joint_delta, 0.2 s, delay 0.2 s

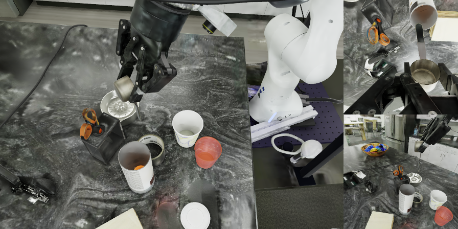R joints 16 -22 12 -113 3 120 -1, 479 281 374, 42 19 -89, -47 88 -2, 43. Camera 426 573 722, -4 -55 -83, -100 7 0

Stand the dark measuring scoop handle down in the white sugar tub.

R500532528445493608530460
